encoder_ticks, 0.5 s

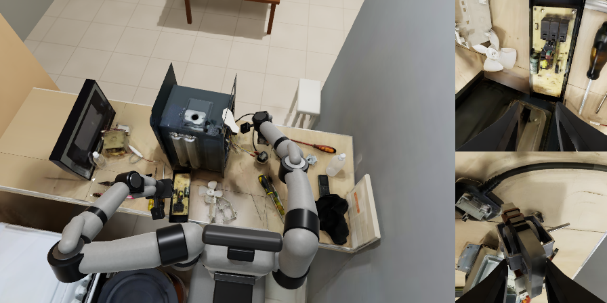R joints -68 -2 -74 -37 -15 28 -75, 573 -112 106, -1 -25 -97, 100 7 -3, 32. L joints -87 104 -101 -124 -67 -45 -12, 226 277 189, 22 -27 -94, -11 95 -29, 31. Camera -123 33 1242, 46 3 -89, 9 -100 2
1269,2030,1202,1626,1879,2367,1196,32,1055,3227,898,632,1282,1539,1915,31

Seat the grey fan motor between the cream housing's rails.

1180,2274,1100,1259,2061,2360,1306,0,1027,3248,842,563,1131,1589,2062,32
